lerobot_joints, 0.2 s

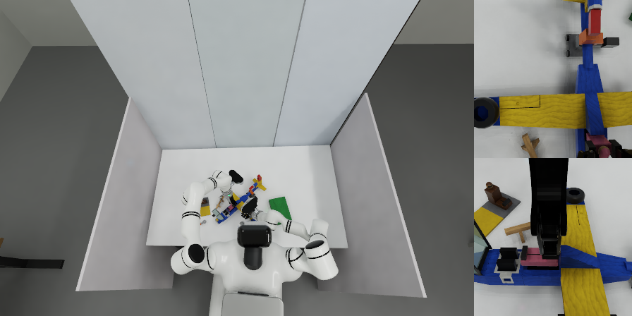R joints 28 112 -146 -87 10 53 36, 305 10 68, 37 33 -87, 66 -75 0, 48. L joints -78 -96 172 46 64 54 193, 343 97 97, -13 -12 -98, -74 -65 17, 22. Camera -90 41 1522, 46 2 -89, 0 -100 -2
{"right_j1.pos": 27.6, "right_j2.pos": 112.4, "right_j3.pos": -146.0, "right_j4.pos": -86.8, "right_j5.pos": 10.4, "right_j6.pos": 53.2, "right_j7.pos": 36.0, "right_grip.pos": 77, "left_j1.pos": -77.8, "left_j2.pos": -95.8, "left_j3.pos": 171.7, "left_j4.pos": 46.0, "left_j5.pos": 63.9, "left_j6.pos": 53.7, "left_j7.pos": 193.3, "left_grip.pos": 35}

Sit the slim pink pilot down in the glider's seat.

{"right_j1.pos": 27.6, "right_j2.pos": 112.4, "right_j3.pos": -146.0, "right_j4.pos": -86.8, "right_j5.pos": 10.4, "right_j6.pos": 53.2, "right_j7.pos": 36.0, "right_grip.pos": 6, "left_j1.pos": -76.5, "left_j2.pos": -96.5, "left_j3.pos": 167.8, "left_j4.pos": 45.3, "left_j5.pos": 68.4, "left_j6.pos": 55.5, "left_j7.pos": 192.5, "left_grip.pos": 28}
